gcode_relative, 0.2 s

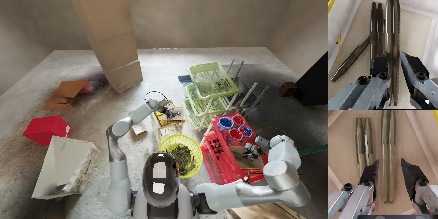R 284 -604 588, 12 20 -97, 86 -52 0, 30. L 661 -84 592, 20 -57 -80, -94 -34 1, 18. Camera -51 -17 1556, 63 2 -77, 0 -100 -2

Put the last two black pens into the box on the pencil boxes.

T1 G91 G1 X0.0 Y0.0 Z0.0 A0.0 B0.0 C0.0 S30.0
T2 G91 G1 X0.2 Y-0.9 Z1.1 A0.0 B-0.4 C0.0 S29.8
